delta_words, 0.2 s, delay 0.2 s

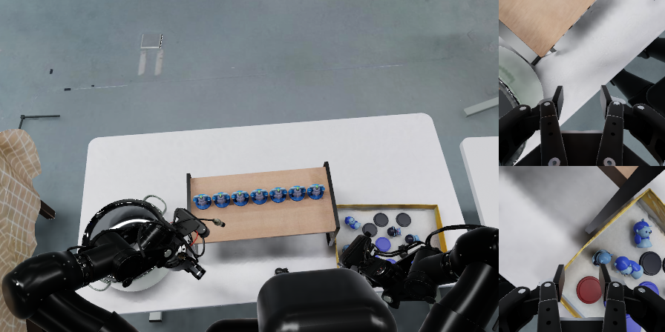R 244 1196 289, -18 89 41, 69 -18 70, 43. L -175 1109 258, 14 99 5, 77 -8 -64, 47. Camera 1278, -2 90 44, 100 2 0

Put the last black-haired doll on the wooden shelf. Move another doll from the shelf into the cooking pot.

R right 42 down 4 away 9 tipnear 1 cw 13 tipleft 2 close 1 L right 55 down 16 near 17 cw 15 tipleft 1 open 5
